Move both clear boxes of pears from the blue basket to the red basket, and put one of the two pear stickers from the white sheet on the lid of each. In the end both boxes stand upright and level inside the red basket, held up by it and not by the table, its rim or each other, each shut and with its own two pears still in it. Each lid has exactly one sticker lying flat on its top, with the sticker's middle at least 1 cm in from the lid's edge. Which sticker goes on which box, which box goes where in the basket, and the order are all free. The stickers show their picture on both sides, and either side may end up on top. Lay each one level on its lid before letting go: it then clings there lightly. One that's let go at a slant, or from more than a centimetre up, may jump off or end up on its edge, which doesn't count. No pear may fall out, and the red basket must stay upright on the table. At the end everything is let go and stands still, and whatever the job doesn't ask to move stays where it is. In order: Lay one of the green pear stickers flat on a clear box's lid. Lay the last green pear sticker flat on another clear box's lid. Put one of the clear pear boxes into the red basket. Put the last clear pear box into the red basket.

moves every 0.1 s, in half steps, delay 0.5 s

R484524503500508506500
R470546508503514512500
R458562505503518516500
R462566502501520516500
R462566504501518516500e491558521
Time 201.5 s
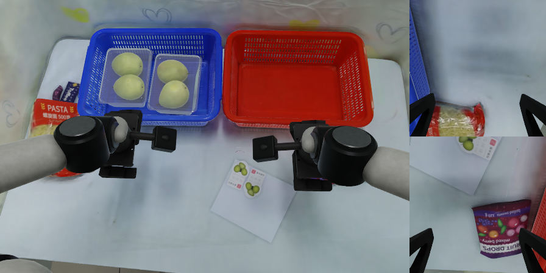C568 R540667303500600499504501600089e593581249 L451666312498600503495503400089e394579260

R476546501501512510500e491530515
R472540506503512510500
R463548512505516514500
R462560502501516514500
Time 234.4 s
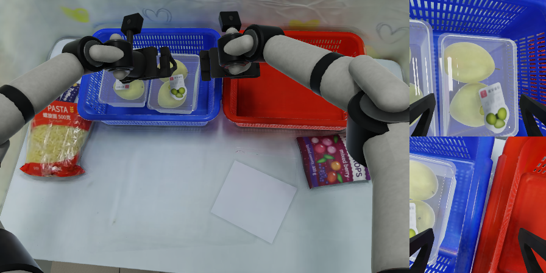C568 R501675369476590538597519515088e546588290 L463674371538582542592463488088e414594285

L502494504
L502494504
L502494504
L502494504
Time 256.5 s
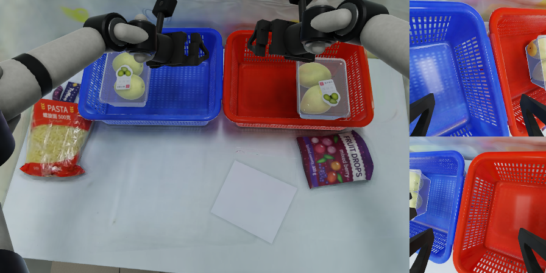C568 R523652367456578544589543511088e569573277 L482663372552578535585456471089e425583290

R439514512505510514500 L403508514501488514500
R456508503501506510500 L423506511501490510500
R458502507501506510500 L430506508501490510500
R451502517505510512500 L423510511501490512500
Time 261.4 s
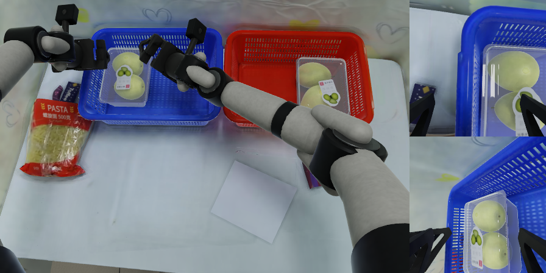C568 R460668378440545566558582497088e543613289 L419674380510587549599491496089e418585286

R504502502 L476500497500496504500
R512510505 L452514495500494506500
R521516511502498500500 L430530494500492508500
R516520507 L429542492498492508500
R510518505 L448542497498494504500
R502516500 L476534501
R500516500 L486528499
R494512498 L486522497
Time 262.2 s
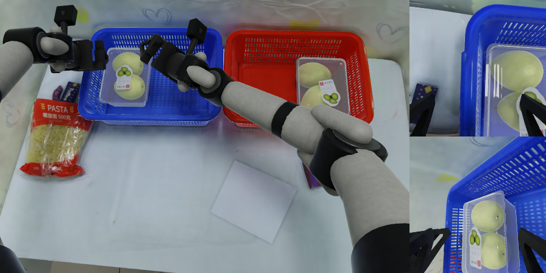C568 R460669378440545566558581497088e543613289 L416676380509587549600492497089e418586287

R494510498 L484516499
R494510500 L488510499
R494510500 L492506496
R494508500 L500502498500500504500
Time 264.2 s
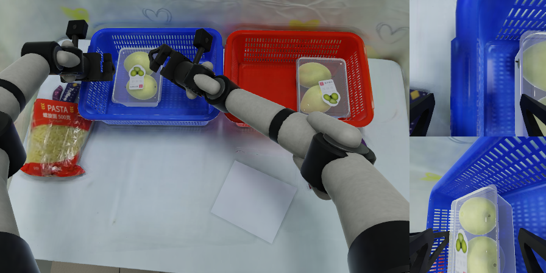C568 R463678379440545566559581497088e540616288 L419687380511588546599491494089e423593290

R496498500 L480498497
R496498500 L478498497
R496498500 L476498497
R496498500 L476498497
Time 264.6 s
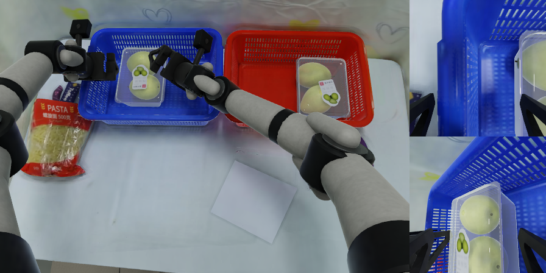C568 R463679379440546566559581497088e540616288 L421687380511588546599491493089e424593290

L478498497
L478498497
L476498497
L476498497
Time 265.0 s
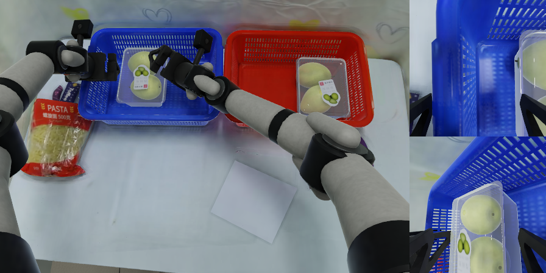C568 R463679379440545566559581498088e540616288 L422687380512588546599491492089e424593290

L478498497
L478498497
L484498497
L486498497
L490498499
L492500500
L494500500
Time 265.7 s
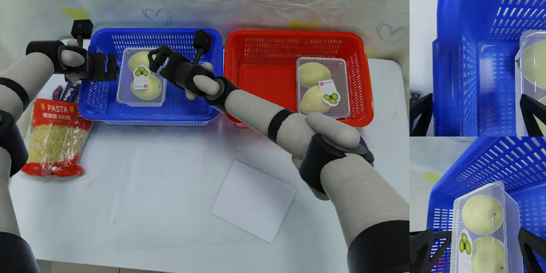C568 R463679379440545566558581498088e539616288 L421687380511588546599492492089e424593290

L494500498
hold
hold
R494508502 L508500500
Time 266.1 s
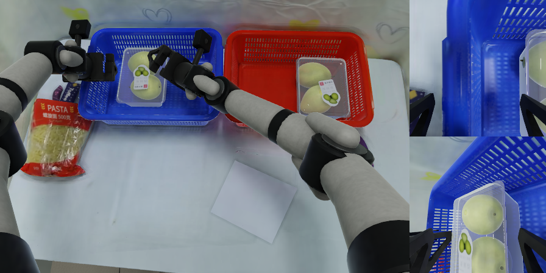C568 R463679379440545566558581498088e539616288 L420687380510588546599493493089e424593290

R488518505500498500500 L518498501
R480514501 L516498501
R474506498 L506498502
R474496500 L510500499
R476494499 L518500499
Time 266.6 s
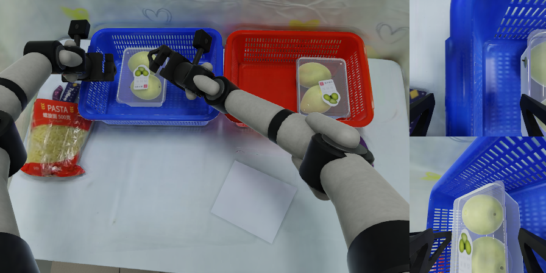C568 R463679379440545566558581498088e539616288 L419687380509588546600493494089e424593290

R480492499 L522500499
R474488498 L526500500
R478486497 L526502500
R480486495 L526502502500504496500
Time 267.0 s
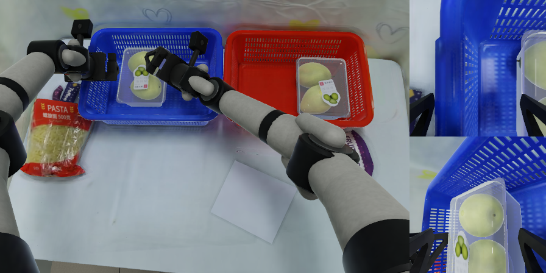C568 R460681380440545566558581498088e534617289 L421687379509589546600493494089e424593290

R480480495 L526496500500504494500
R482474497 L526490502500504494500
R482464497 L526480504500504494500
R484456499 L528474504500504492500
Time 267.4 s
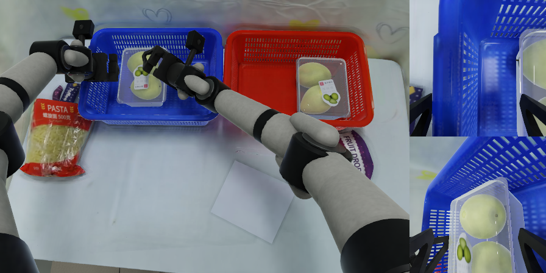C568 R459681380441546566559581497089e532616289 L421686379506589545600496495089e423592290

R484450499 L528470504501506490500
R482450497 L526468504501506490500
R484464497 L528482502499506490500
R484478497 L528494502500504492500
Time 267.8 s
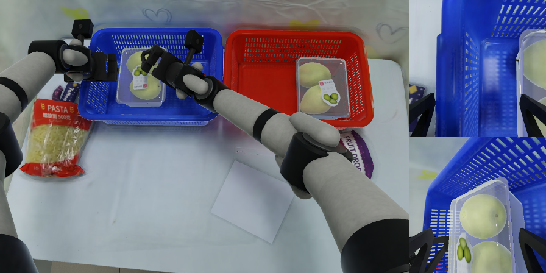C568 R458680380441546566560580497089e533616289 L421685379506589545600496495089e423591289

R486488497 L530502502500504494500
R486488495 L530502502500504494500
R486488495 L530502502500504494500
R486488495 L530502502500504494500
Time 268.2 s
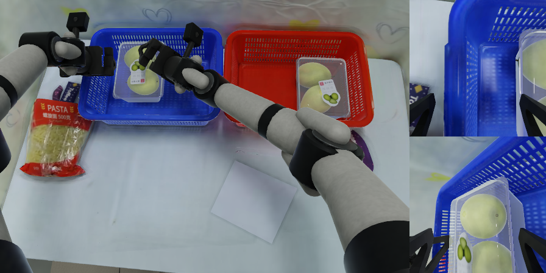C568 R458674380441546566559580497089e536615289 L421680379508589545600494494089e421588289

R486488495 L530502502500504494500
R486488495 L528502500500504494500
R486488497 L528502502500504494500
R486488497 L528502502500504494500
R486462495500496502500 L526478502500508492500
R488438495500494500500 L524454503499510488500
R498422494502492500500 L532440504501510486500
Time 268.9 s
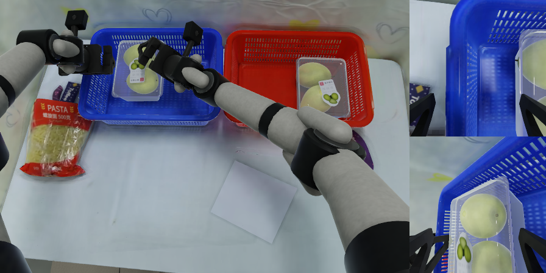C568 R458673380441546566559580497089e536614289 L421679379509589545600493494089e421587288

R507428488502490500500 L542440501501510486500
R521438485500492498500 L558450496499512484500
R527444482500494498500 L564452496499514484500
R527444482500492498500 L562452494499512484500
R527446482500492498500 L562450494499512486500
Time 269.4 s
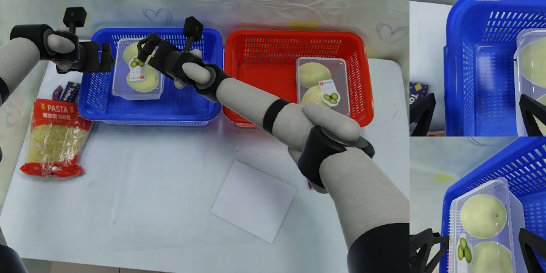C568 R459668380441547565560580497089e539612290 L422674379513589544599490492088e420585287

R533456484500492496500 L570458496499512486500
R539464486500492494500 L576468495499512488500
R547480487498494492500 L584484495499510488500
R549490487497496490500 L586492497498508492500
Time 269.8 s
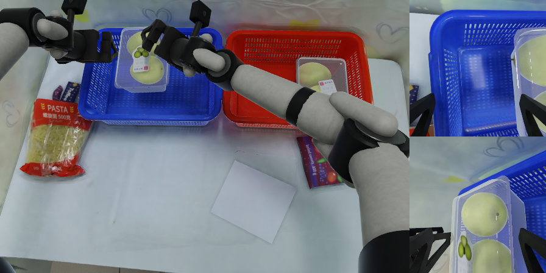C568 R465657378440548564562579499089e549606289 L428665378521588542598483486088e418579285

R549498487497496490500 L586498495498508494500
R549498487497496490500 L588496495500510492500
R549494489498496492500 L586496497500510492500
R547492489498494492500 L584496499500508494500
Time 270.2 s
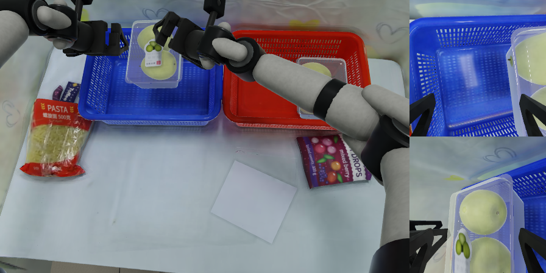C568 R474650375439551561565576501089e557600287 L438658377529587540595477481088e418575284

R550494491497496490500 L586496497500508494500
R550494491500496492500 L584494497500508492500
R547494489498494492500 L582494497500508492500
R547494489498494492500e515464487 L584494497500508494500
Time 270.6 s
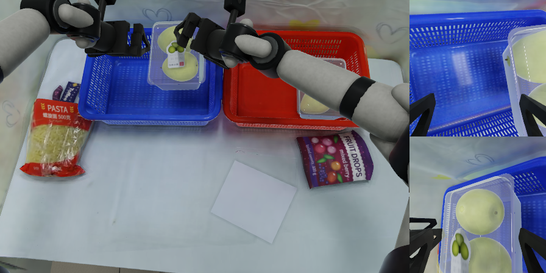C568 R485651374443557559571571501089e564596284 L451658375533587537594474477088e420576286

R550494493499496490500e513464487 L584498495498508494500
R552490497500498492500 L586498495498508492500
R552488497500496492500 L582498495498506492500
R550492495500496492500 L582500491498508494500
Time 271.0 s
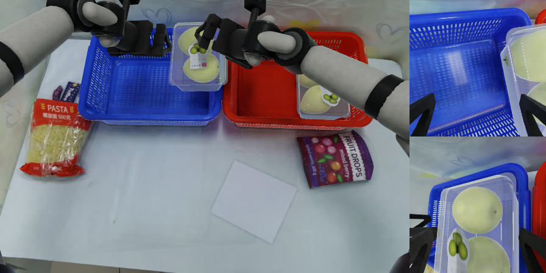C568 R497652372446562557576565501089e569592281 L464658374536587535592472474088e424577288

R550492495500496492500 L584498491498508494500e543500513
R550492495500496492500 L582498493498508492500e547498513
R548500497499496490500 L582504493498506494500
R546510499499498490500 L580508495500502494500
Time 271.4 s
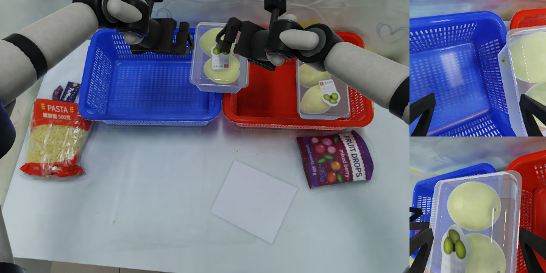C568 R509653370451568555581559500089e572587278 L476658374539586533591470471088e429578291

R534530498498500492500 L564526494500496498500
R520544499498500496500e490504507 L550542493500492500500
R506550500498500498500e487510511 L536546492500492502500
R498540502498500498500 L528540492500492502500
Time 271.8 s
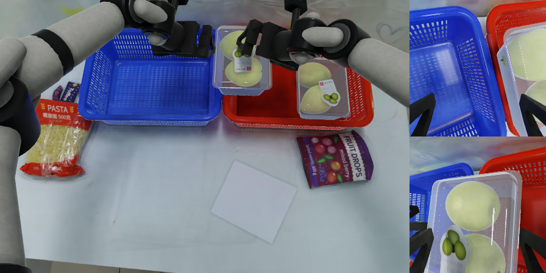C568 R521654369455572553585553500089e575584276 L489659372542586529589467468088e436579293

R493522508502502500500 L520534495500492502500
R488510507 L516520495e520504501
R488512503 L518516495498498500500e520500501
R490514505500498500500 L522510499500498498500
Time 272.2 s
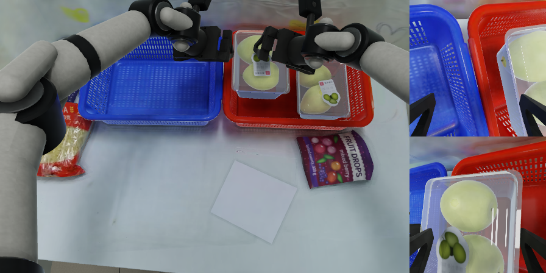C568 R530662368461576551588547498089e575584275 L498664372540586531590468471088e441583295

R492514504 L524506501
R488512503 L520510499502498498500
R486508503500498502500 L516510499500496498500
R486508503 L516508497
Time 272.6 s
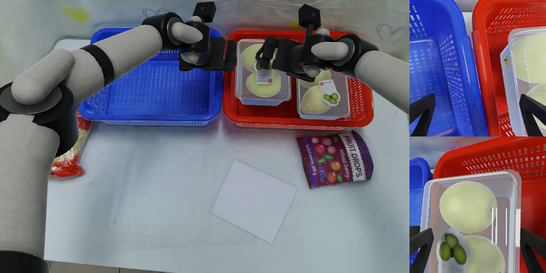C568 R531667368463577552589545496089e574586276 L499672371536588532593471476088e444586296

R486506503500500502500 L516508497500498498500
R488506503 L518508499
R488504503e490496507 L518506499500498500500
R486500503e490494507 L516502497
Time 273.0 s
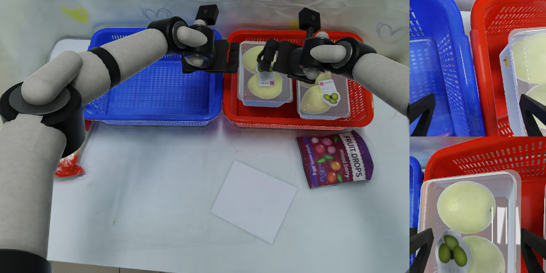C568 R533671369464578551590544495089e573588277 L501673371535587534593471477088e446587296

R484492505 L514500499
R485484511 L510498499
R485484511 L510498499
R485484511 L510500499
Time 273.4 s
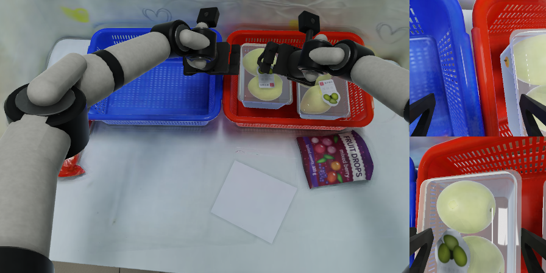C568 R533673369465579551590543494089e573589278 L501675371534588534594472479088e447589296

R485484509 L510498499
R485484509 L512498499
R485484509 L512498499
R485484509 L510498499
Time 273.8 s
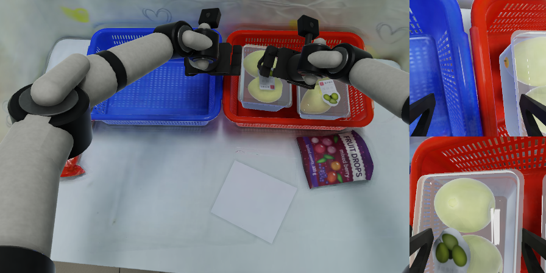C568 R533675368466579550590543494089e572589278 L502675371533588534594473479088e447589296

R485484509 L512498499
R484486507 L512498497
R486488507 L512498497
R484488507 L512498497
R484488507 L512498497
R484488507 L512498497
R480496507500498498500 L506504498502498504500
R476504507498498494500 L500508496503496510500
R476514505498498492500 L500520492503496512500
R478522501498496494500 L504522496503496512500
R482534499498496496500 L512522499502498508500
R486542495 L516522503
